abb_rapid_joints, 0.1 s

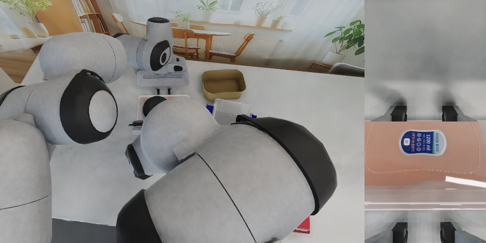R joints 48 40 -12 -120 5 173 69, 507 120 16, 26 5 -97, 19 -98 0, 32. L joints 10 61 -21 -72 16 115 22, 687 156 13, -25 -5 -97, 19 -98 0, 34. Camera 137 2 768, 49 7 -87, 16 -99 1
T_ROB_R: MoveAbsJ [48.1,39.9,-12.4,-120.1,4.7,172.7,69.0], vmax, fine, tool0;
T_ROB_R: g_MoveTo 31.8;
T_ROB_L: MoveAbsJ [10.2,61.1,-21.2,-72.2,16.3,115.4,22.2], vmax, fine, tool0;
T_ROB_L: g_MoveTo 34.0;

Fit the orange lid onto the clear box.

T_ROB_R: MoveAbsJ [47.0,40.6,-11.7,-118.9,4.9,172.1,68.5], vmax, fine, tool0;
T_ROB_R: g_MoveTo 34.7;
T_ROB_L: MoveAbsJ [9.8,60.7,-21.0,-72.8,16.7,115.7,21.7], vmax, fine, tool0;
T_ROB_L: g_MoveTo 35.0;
